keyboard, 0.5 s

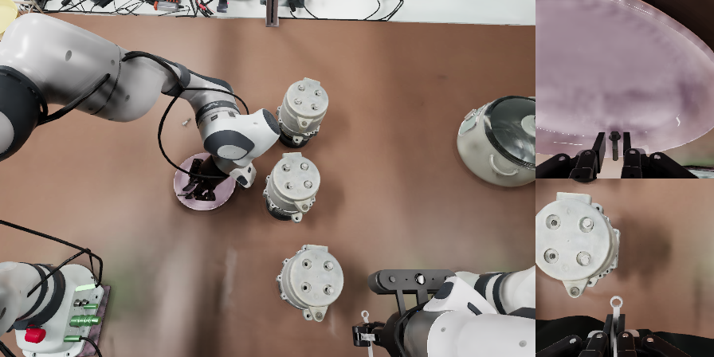R 192 587 -54, -13 99 1, 99 13 0, 7. L -215 818 283, -67 70 -25, 35 0 -94, 23. Camera 838, 2 93 37, 100 -2 0

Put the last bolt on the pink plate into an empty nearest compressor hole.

R> x7 L> x23
